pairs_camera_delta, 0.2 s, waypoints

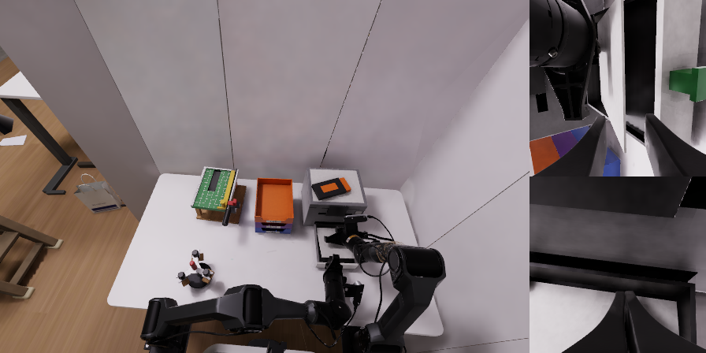R 298 218 1021, -11 -10 99, 99 -9 10, 0. L 239 305 895, 19 -35 92, -3 93 36, 26. Camera 972, 2 -62 -79

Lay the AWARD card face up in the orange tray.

R: position x=+0 y=+1 z=+1 rotation rx=-0.1 ry=+0.1 rz=+0.0 | L: position x=+2 y=-2 z=+5 rotation rx=+1.3 ry=+0.5 rz=+0.1 grip=-1
